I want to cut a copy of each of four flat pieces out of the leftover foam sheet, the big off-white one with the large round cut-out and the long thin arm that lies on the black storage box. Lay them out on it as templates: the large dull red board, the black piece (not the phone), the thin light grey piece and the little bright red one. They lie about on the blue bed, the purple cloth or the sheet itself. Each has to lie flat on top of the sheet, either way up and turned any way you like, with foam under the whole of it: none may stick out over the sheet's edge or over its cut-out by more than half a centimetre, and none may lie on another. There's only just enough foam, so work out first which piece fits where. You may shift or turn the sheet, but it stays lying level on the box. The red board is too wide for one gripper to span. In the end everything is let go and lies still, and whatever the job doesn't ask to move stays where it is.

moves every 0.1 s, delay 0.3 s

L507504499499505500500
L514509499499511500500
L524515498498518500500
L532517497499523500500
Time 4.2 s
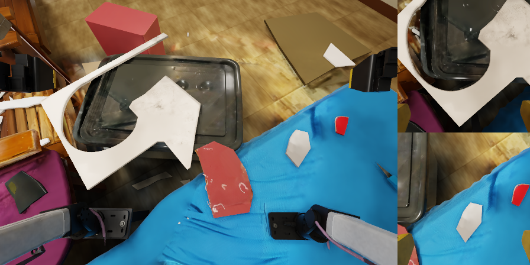C566 R589564306501587549600501498094 L410567310500589545600500499094

L536515497500526500500
L537513496501528500500
L536513497501528500500
L536514497501528499500
L537515497501529499500
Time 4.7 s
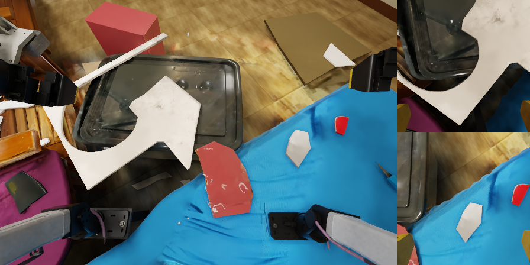C566 R589564306501587549600501498094 L421576308510592538597500474094

L537515497501529499500
L537516497501529500500
L537517497500529500500
L537519497499528500500
L536520497499528500500
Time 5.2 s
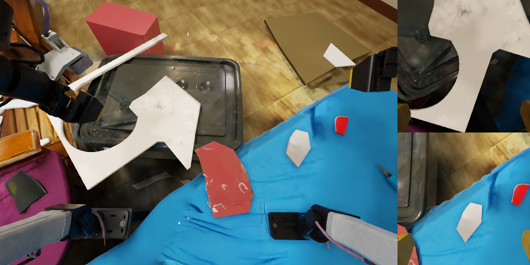C566 R589564306501587549600501498094 L434583307521593530582500443094

L536521497499528500500
L536520496499528500500
L536520497499528500500
L536520496499528500500
L536520495499528500500
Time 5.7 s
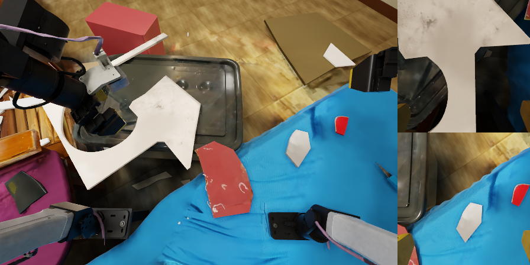C566 R589564306501587549600501498094 L448591305527594520558500418094

L536521495498528500500
L536521494498528500500
L535521494498528500500
L535519494499529500500
L535518494499529500500
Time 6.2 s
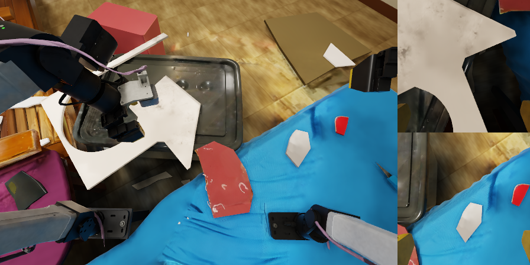C566 R589564306501587549600501498094 L461600304529595508527500404094

L536516495500528500500
L537514497501528499500
L537513498501528499500
L536514498501528499500
L536515497500528500500
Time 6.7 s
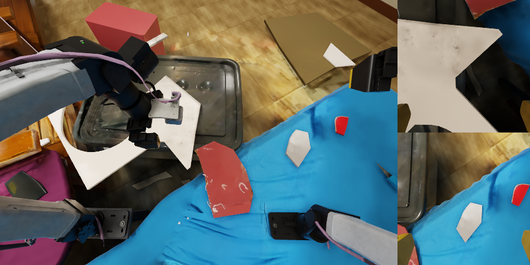C566 R589564306501587549600501498094 L473609302525597496492498400094

L535516495500528500500
L534515495500528501500
L533516495501529501500
L532516495501529501500
L530518495501528502500
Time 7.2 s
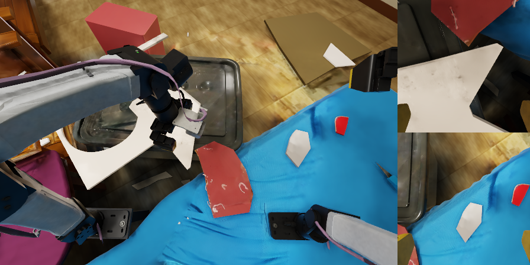C566 R589564306501587549600501498094 L488617301522597489459499409094

L527518495501527503500
L523516495500524503500
L517513494500521503500
L509513494499515503500
L502513494498510503500
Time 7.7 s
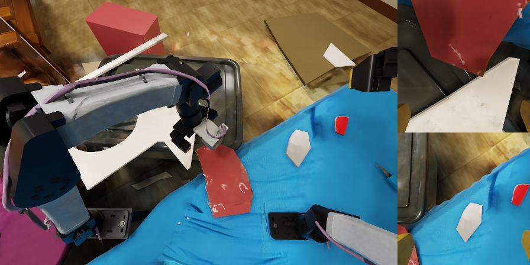C566 R589564306501587549600501498094 L501625301517598486431501427094

L499513495498506503500
L500512496498505502500
L500513496498504502500
L499514494497504502500
L499516494497503503500
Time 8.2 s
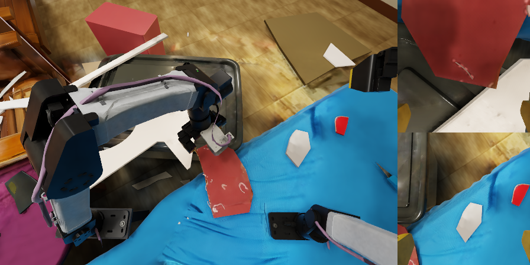C566 R589564306501587549600501498094 L505629300514598485423502436094

L498516493497503503500
L497513492497503503500
L496510492496503503500
L495508492496502503500
L495507493496502503500
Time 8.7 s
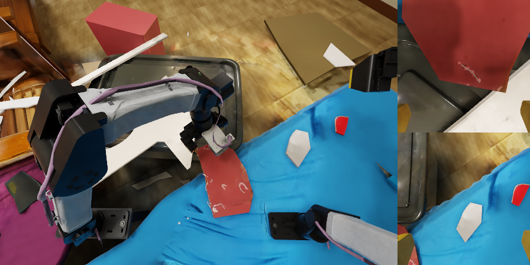C566 R589564306501587549600501498094 L506631301515598486422503438094

L495507493496502503500
L495506493496501503500
L496504493497501503500
L497501495
L499499496
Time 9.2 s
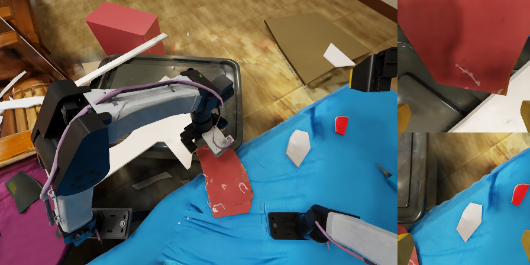C566 R589564306501587549600501498094 L505633300513598485421501439094

L499499498
hold
hold
hold
hold
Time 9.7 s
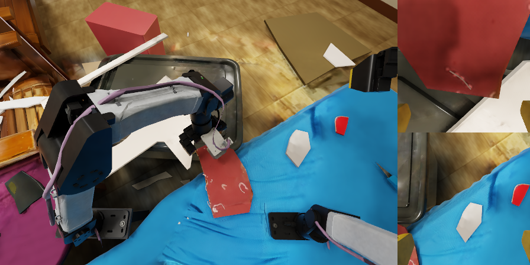C566 R589564306501587549600501498094 L504634299511598483421498439094

L503506500
L504512499500499499500
L504516498
L504515498
L504513500
L505511502
L504511502501498498500
L503512501
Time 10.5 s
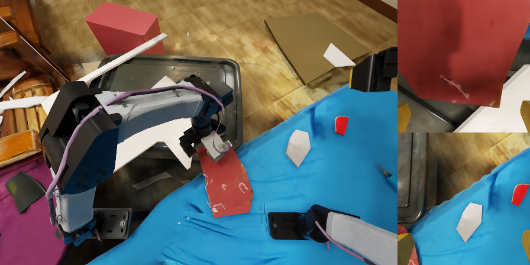C566 R589564306501587549600501498094 L504637298510598482420497440094

L503510501
L503509502
L504509502
L503507501
L502506501
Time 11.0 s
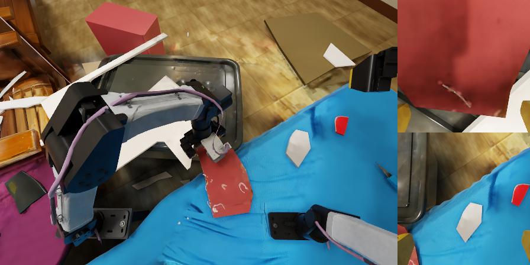C566 R589564306501587549600501498094 L505641298511598483420498440094

L502504500
L502503500
L502503500
L502502500
L502502500
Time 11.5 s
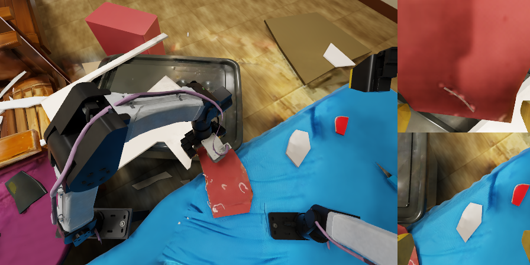C566 R589564306501587549600501498094 L505642298511598483420498440094

hold
hold
hold
hold
hold
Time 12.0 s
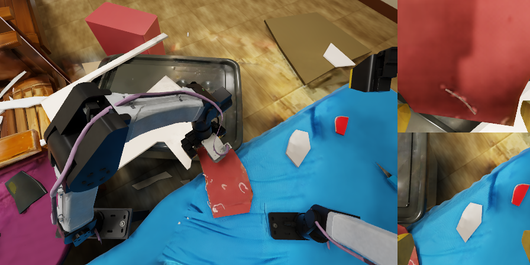C566 R589564306501587549600501498094 L505642298512598483421499439094

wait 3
L499500500500500501494
L499500500500500500494
L499500500500500500488
L500499500500500500488
L500499501500500500488
L500499501500500500494
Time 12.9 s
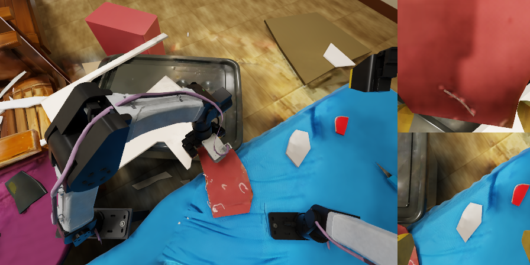C566 R589564306501587549600501498094 L505643298512598483421499438087

L500499501500500500494
L500499501500500500494
L500499501500500500504
hold
hold
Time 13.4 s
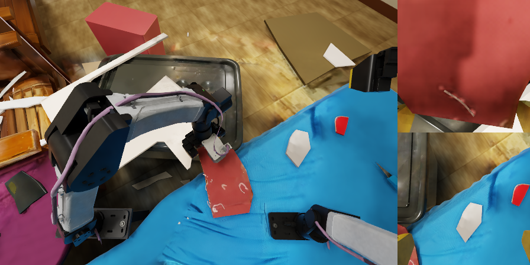C566 R589564306501587549600501498094 L505643298512598483421499438087

L499485500
L499470501500498500500
L494467503500490500500
L490468507501482499500
L486474508502477498500
L483480509502473498500
L484486509503472498500
L488489510504471497500
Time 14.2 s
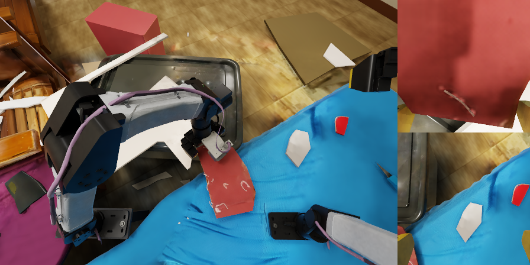C566 R589564306501587549600501498094 L503638298511598482428496430087

L490489512505471497500
L490488514506471496500
L490487516506470496500
L489488516507470497500
L489489517507470497500
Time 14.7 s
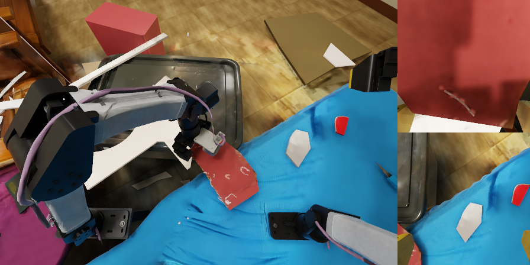C566 R589564306501587549600501498094 L495638298514598485455492411087

L489489517507471497500
L488489518507470497500
L488489518508470498500
L487489518508470498500
L487489518508470498500
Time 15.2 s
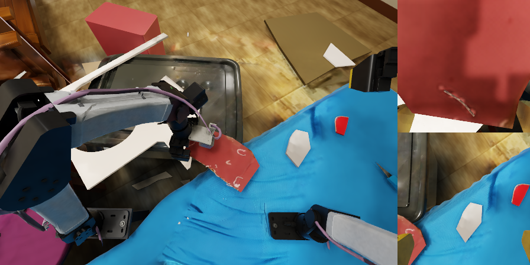C566 R589564306501587549600501498094 L489638300517598490488492401087

L487490519508470498500
L486490519508470498500
L487490519508470498500
L486489518509470498500
L486489519509470498500
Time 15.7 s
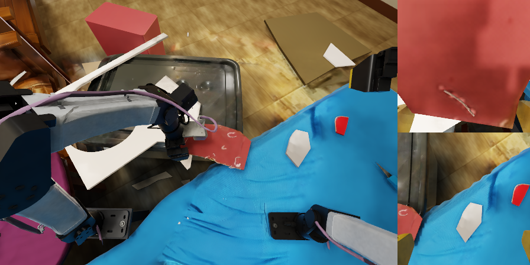C566 R589564306501587549600501498094 L483639301516599496522493403087

L486489519509470498500
L486490520509470498500
L485490519509470499500
L484490519508470499500
L484490519508469499500
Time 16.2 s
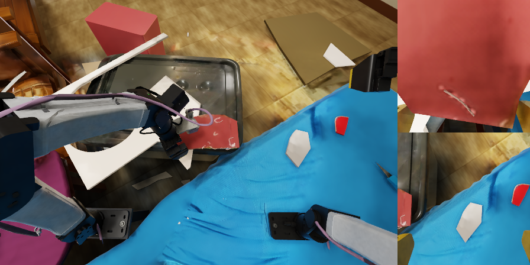C566 R589564306501587549600501498094 L477640303514599503553495416087

L484490519509469499500
L483491518509469499500
L483490518509470499500
L483490519509470499500
L483490519509470500500
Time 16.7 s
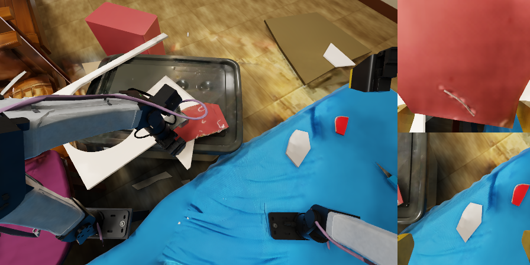C566 R589564306501587549600501498094 L471641304510599507579496439087

L482490518509470500500
L481490518509469500500
L480490518509469500500
L481490518509470501500
L482491517509473501500
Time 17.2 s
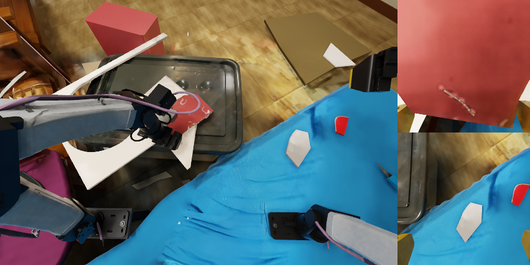C566 R589564306501587549600501498094 L465641306505599510595498468087

L485490515509478501500
L487493513509483501500
L490496513508487501500
L491498513508489501500
L491499514509490501500
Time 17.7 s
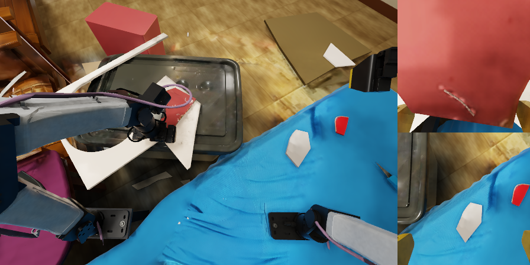C566 R589564306501587549600501498094 L461642308501599511600500496087

L491500513508492502500
L492499511507494502500
L494497512507496502500
L494497511507497502500
L493497511507497503500
